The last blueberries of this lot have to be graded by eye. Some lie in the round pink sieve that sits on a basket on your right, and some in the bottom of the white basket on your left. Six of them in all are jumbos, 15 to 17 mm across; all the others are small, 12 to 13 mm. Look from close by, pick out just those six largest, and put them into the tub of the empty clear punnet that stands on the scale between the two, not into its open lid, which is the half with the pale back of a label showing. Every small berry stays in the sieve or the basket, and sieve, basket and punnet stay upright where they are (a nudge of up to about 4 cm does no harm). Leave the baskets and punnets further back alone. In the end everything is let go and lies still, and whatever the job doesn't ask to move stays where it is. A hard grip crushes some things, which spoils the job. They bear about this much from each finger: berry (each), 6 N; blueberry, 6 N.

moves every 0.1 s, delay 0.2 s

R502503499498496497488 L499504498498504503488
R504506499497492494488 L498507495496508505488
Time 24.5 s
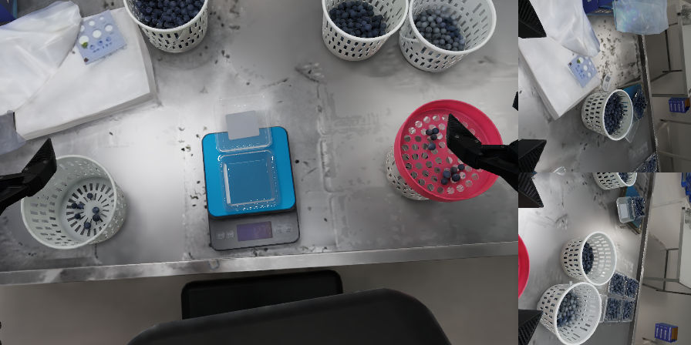C578 R580658308473557578595499533103e578650186 L411661298514557581598502482103e433652179

R507508498496488492479 L496511492494512507479
R507510497494487491484 L494513491493514509484
R510512497494486489478 L492515490492515511478e458480489
R509512497494483488484e546475504 L493516489492516511485e457477491
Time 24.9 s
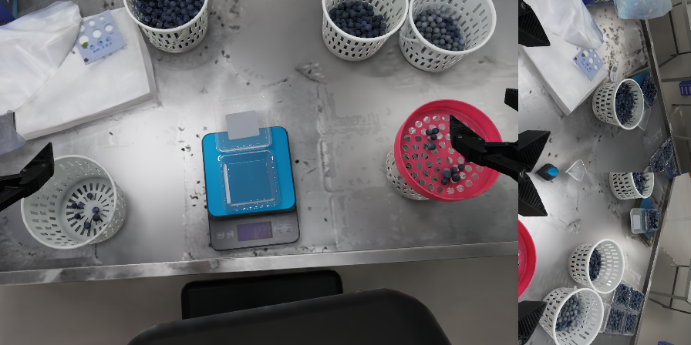C578 R581660307468563571589494545086e588647187 L411664296520563575594508468086e425649176

R510515496492482487478e547471507 L492518487491518512479
R513515496492481486485 L492519487490519513485
R512516496492480486479 L491520487489519513478
R512517495491480485485 L492520486489520513484
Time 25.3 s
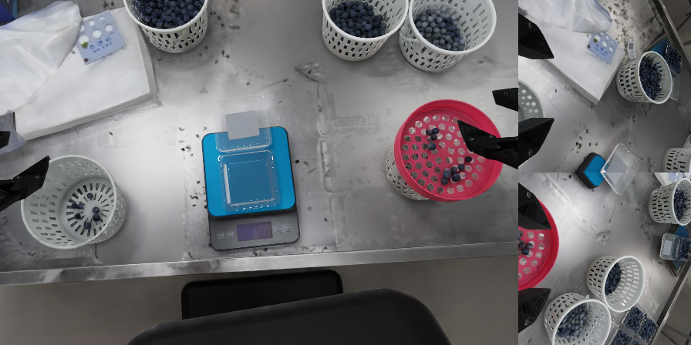C578 R585665306464574556573484567062e606637190 L409670291527574562581517444063e409640173

R512516495491480485478 L491520486489521514479
R512516496491479485484 L491520486489521514485
R512516496491479485490 L492520486490521514490
R512516496492479485500 L492520486490521513500
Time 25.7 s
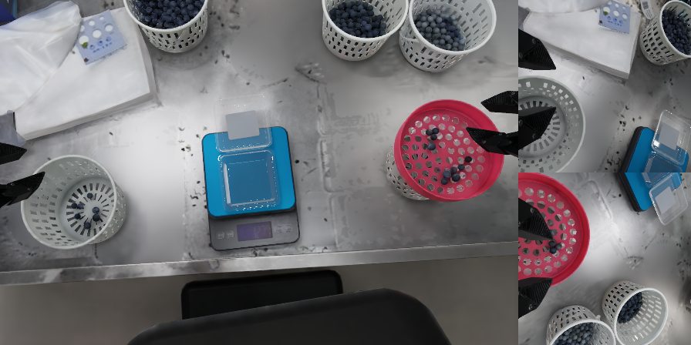C578 R589671304467587536545481587039e620624197 L406678286527587542557520421039e394629176

R512515497492480486500 L492520486489521513500
R512514496492481487500 L491518488490520513500
R511512497493482487500 L493516489491518512500
R510512497493483487500 L493516489491517511500
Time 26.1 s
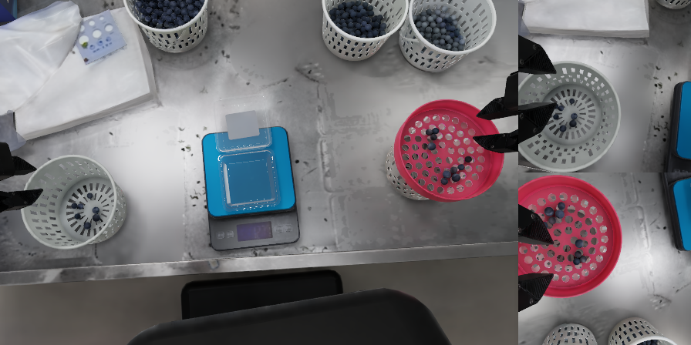C578 R593678302478596517513486598033e628612208 L404685281519596521527516405032e384618182

R510511498494484489500 L494514490492516510500
R510509499495486490500 L493511492493515510500
R508507499495488491500 L495509493494513508500
R506505500496489493500 L495508495495511507500
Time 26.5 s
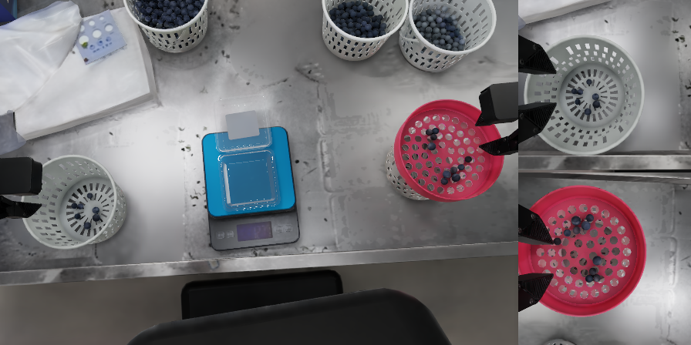C578 R597683301492600504487495599033e632601218 L401692276508599506501506400032e377609190

R502502503499495496500 L496504498497506504500
R500501502 L497500501
L499499502
hold
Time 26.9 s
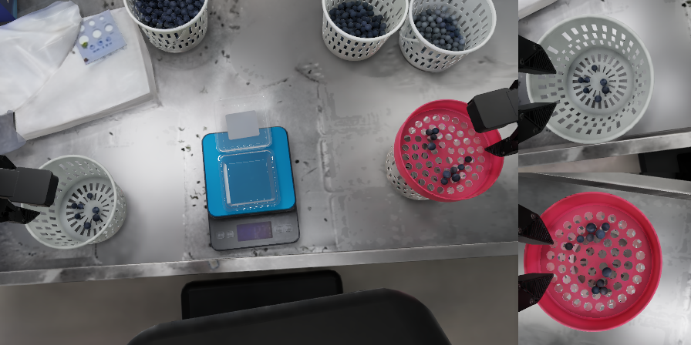C578 R600685300500600499476501597033e631601222 L400695274501600500489500401032e375604196

hold
hold
hold
hold
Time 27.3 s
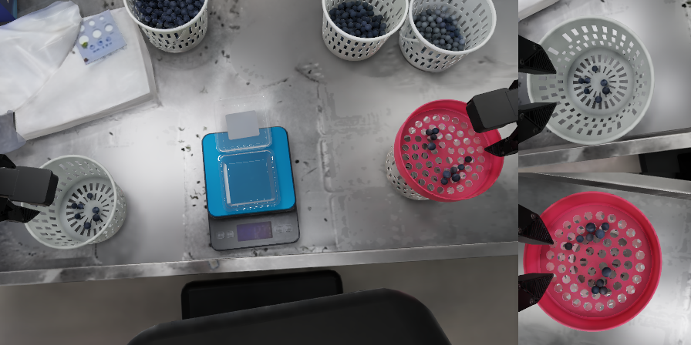C578 R600685300501600499476501597033e631602223 L400694274501600500488500401032e375604196

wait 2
R490502500500492500491
R481504500500484500491
R468510500499478501493
R459515501500474501500
R463520502500472501500
R475522502500472501500
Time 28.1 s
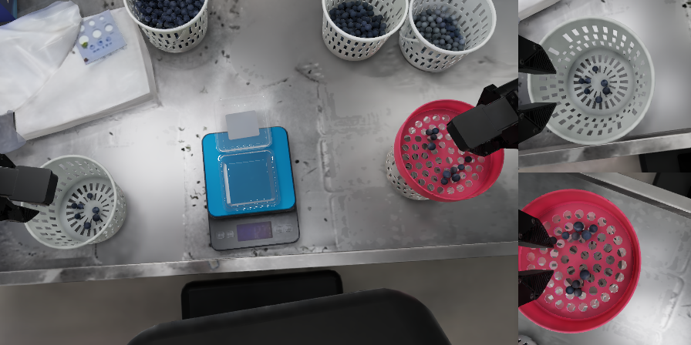C578 R590688300501600499451501587024e628607225 L400694274501600500488500401032e375604196

R489518502500477500500
R497514501500481500500
R500507502500490500500
R501502501
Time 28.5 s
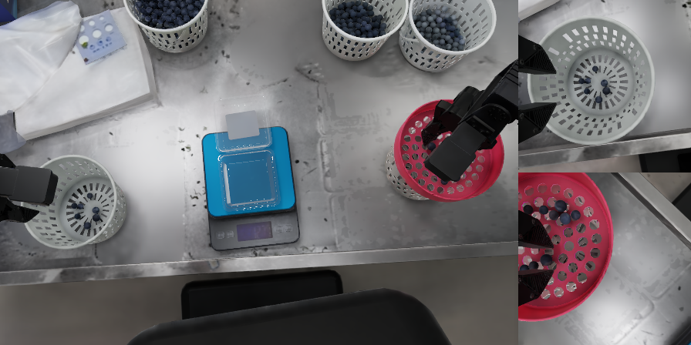C578 R581696300501600500422501563024e624615230 L400694274501600500488500401032e375604196

hold
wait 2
R502506499 L506508498500494501491
R502512499 L513516496499488501491
R500512498 L524529493499485500494
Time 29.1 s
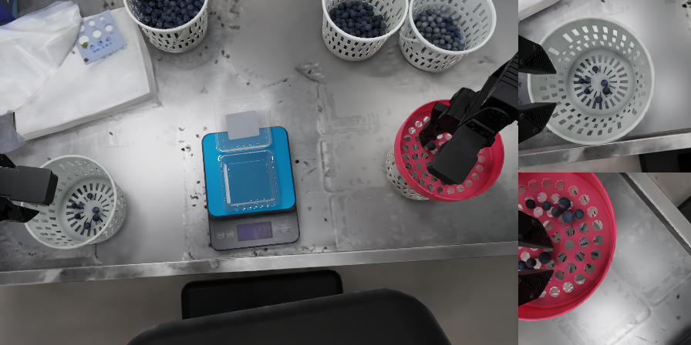C578 R581698300501600500419500558024e623616231 L400695274500600499491499400031e375606196

R499509498 L527538494500481500500
R500505499499500500489 L527545492499479498500
R500502499499500500489 L520548493498477498500
R500500500500500500492 L511543494498477500500
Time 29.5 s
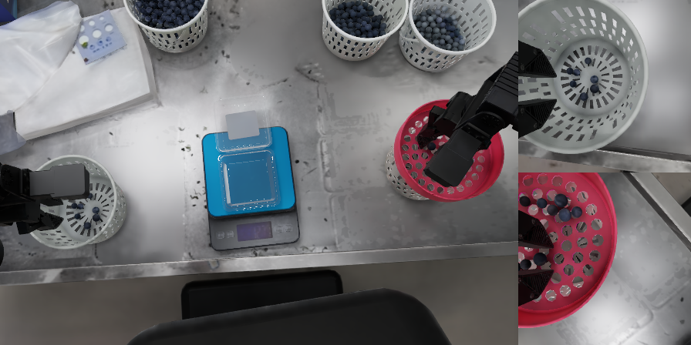C578 R581701300501600500419501558023e622617231 L406708270497600497516498401024e381618197

L509537496499479500500
R500493500 L506525498499483500500
R500485500 L505517498499485499500
R501472501 L503507501500492499500
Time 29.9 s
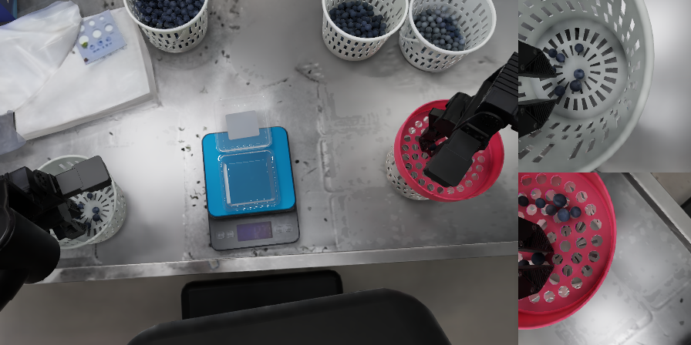C578 R581701300501600499419501558014e622617231 L409725267498600494547495412024e391633198

R502462501 L502502502
R502475502 L501500502
R501492503 L501500502
L502500501
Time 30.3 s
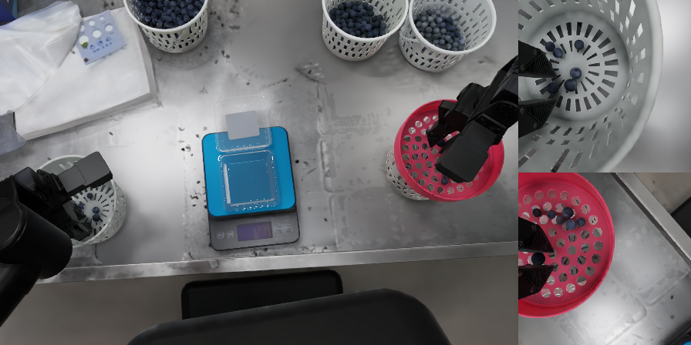C578 R582691299501600499419501558014e624613231 L409728267499600493555494417024e394636198

L502500501
hold
hold
hold
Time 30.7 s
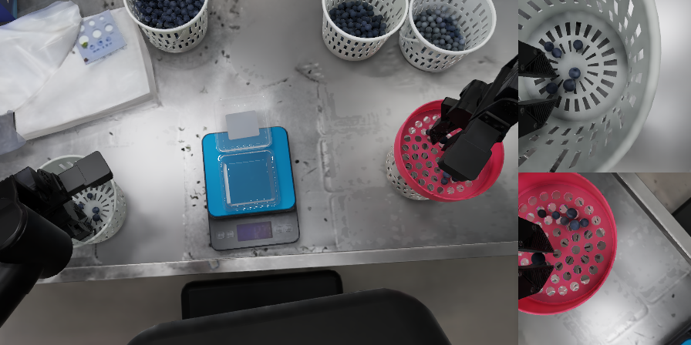C578 R582690300501600499419501558014e625613231 L409728267499600493555494417024e395637198

hold
R491495499500502500500 L500506500
R482490498500503500500 L501512499
R465489496500504501500 L501512498
R454489495500505501500 L501509497
R442494494501504501500e484518515 L501505498500500500489
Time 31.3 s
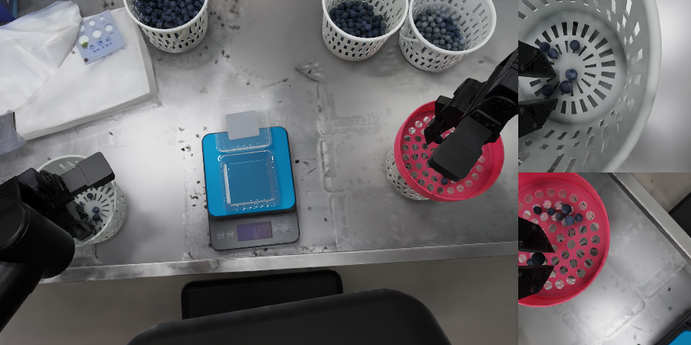C578 R577687299502600499421502562014e623615231 L410730267499600494555495417024e396638198

R437499493501505501500e479520520 L501502498500500500489
R436503490500505501500 L500501498499500500492
R434506489500505501500
R434510487500506501500 L500493500
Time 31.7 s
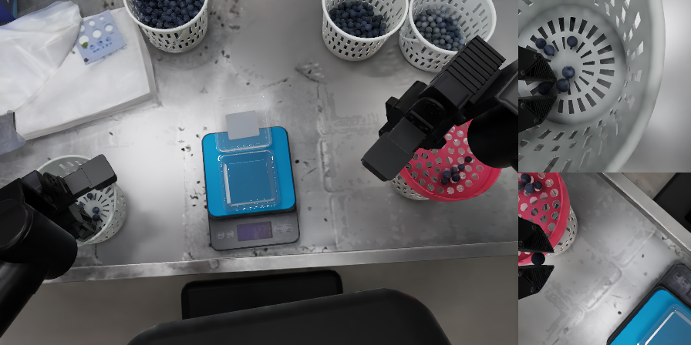C578 R555686297502600500428501569014e615623237 L410732267499600493555495417015e396638198

R434512486499506502500e462520522 L500486500
R436514485499506502500e463512526 L499471504
R440514489501507500500 L498460505
R439516487499506500500 L498449510
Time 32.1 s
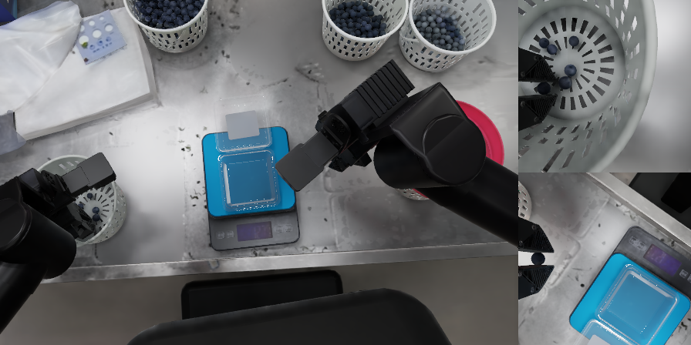C578 R529690292500600499436501577014e599635244 L411728267500600492556494417014e395637198

R439516486499506500500e451504527 L499443510
R446525489500506499500e452504519 L498448511
R452534491501506499500 L498456510
R472543493500506499500 L498476506
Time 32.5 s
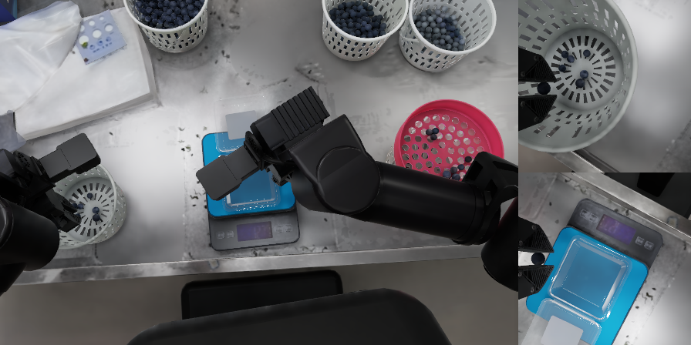C578 R504697287500600499446501584014e581639253 L411707269500600492556493417014e388629202

R487547494499506500500 L498492504
R499542495498506499500e491505495 Le495493504
R501534495498506499500e493501499 Le495492504
R502521501501504499500 L497498501
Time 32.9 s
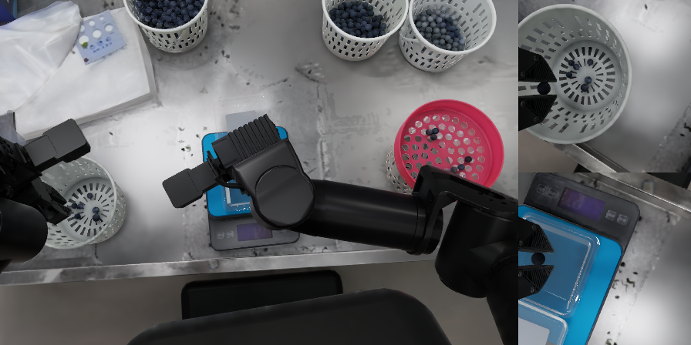C578 R494714285499600500453500589014e568643251 L411699271500600493555494417014e384625205

R501513499500503499500 L498499501
R500507498
R500503499
hold
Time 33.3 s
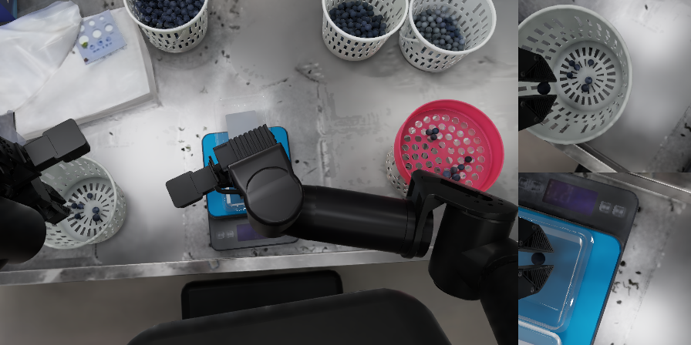C578 R494721285500600499459501591014e566644251 L411699271499600493555494417014e384623206

hold
hold
hold
hold
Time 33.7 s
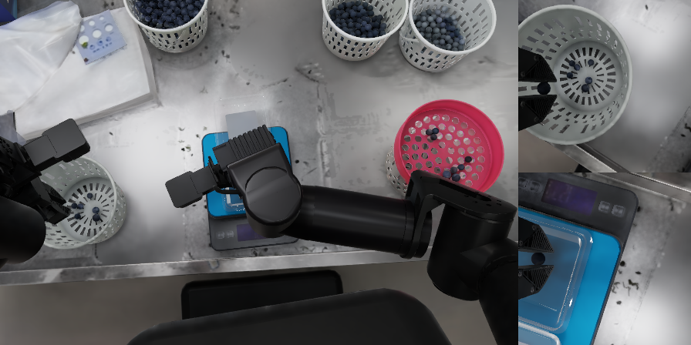C578 R494722285501600499459501591014e566644251 L410699271499600493555494417014e383623206

hold
R500500500500500500508
R500500500500500500508
R500500500500500500506
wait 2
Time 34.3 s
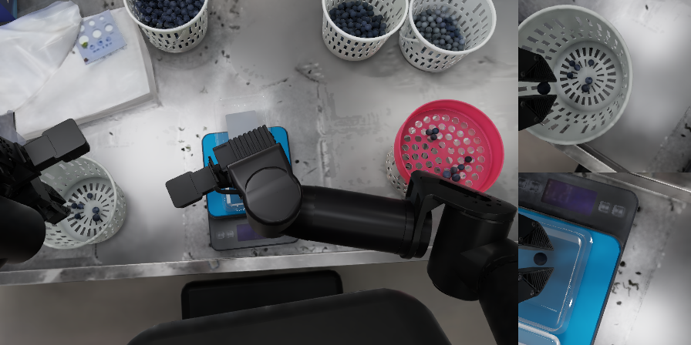C578 R494722285501600499459501591020e566644251 L410699271499600493555494417014e383623206

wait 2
R500497500
R500493500
R500481500500496500500
R500471501501492500500
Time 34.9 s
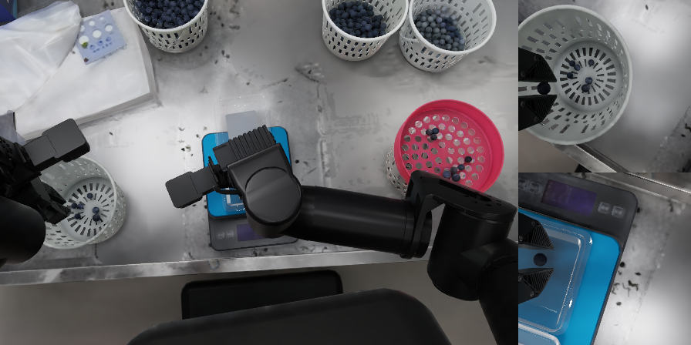C578 R494721285501600499459501591021e567644251 L410699271499600493555494417014e383623206

R503459504502489501500e518478525 L509496501501505500500
R507452504501486501500e522471530 L518492503501510500500
R527453508502484500500 L532489507501515499500e499495520
R542459507502483500500 L541488511502518499500e502497527
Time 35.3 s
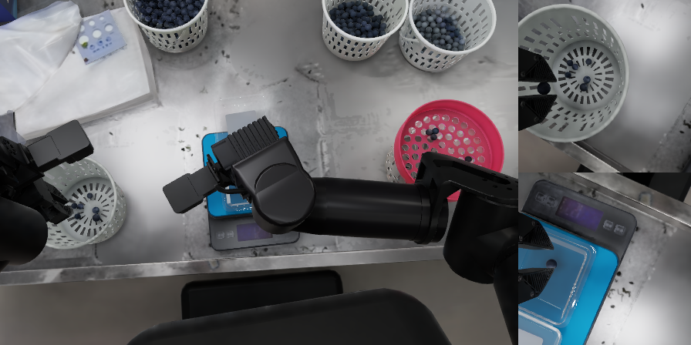C578 R495709283500600498448502585021e572638256 L413698271499600493551495414014e383623208

R555471506501482500500 L550490515503520499500
R558478506501481500500e564460496 L558495516502522499500
R562483506502481500500e562455490 L563498516502523498500
R562482507502479499500 L562499518503523498500
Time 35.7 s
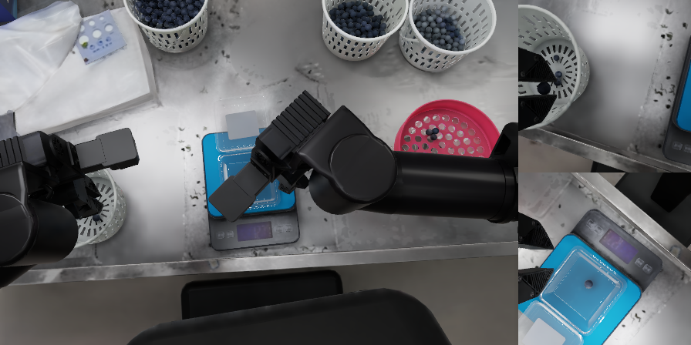C578 R512695284500600498427502568021e592626259 L430695274498600495527496404014e386624217

R563483505501479499500 L562501518502523498500e525507541
R562483507502479500500 L562502518502522498500e527503544
R563487506502480500500 L559499522503519499500
R564490505502480499500 L560501521502517499500
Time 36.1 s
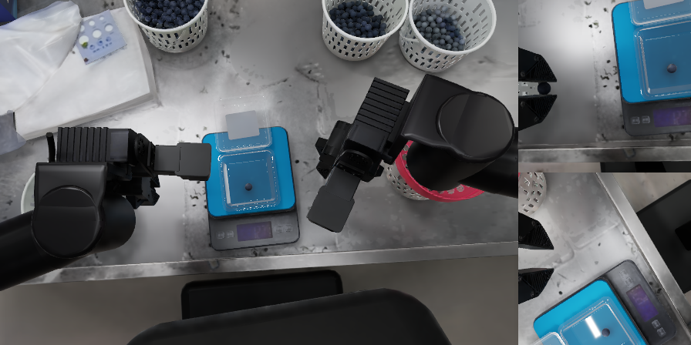C578 R537689284500600498408501540021e614609253 L455696280499600497494497400014e396629231

R565494504501480499500 L561503519501512499500
R564496503501480499500 L561503518501508499500e546500539
R565499503501481499500 L557514516501505499500e546500533
R564500501501482499500 L550523518
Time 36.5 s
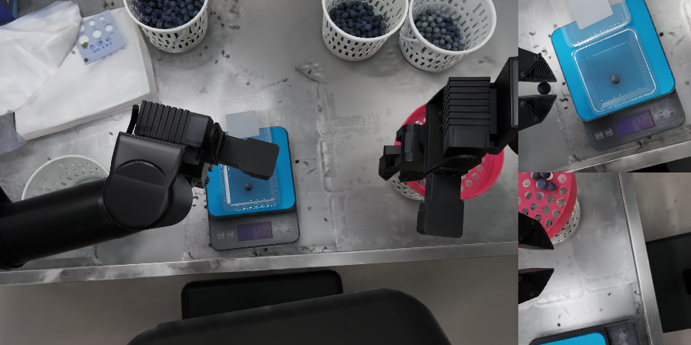C578 R562686284500600499400500508021e626597242 L478698287500600499474499403014e410632245

R557506501501483499500 L532536509
R548511501501484499500 L517543501
R531517500500486499500 L504540496
R518521499500487499500 L502531496
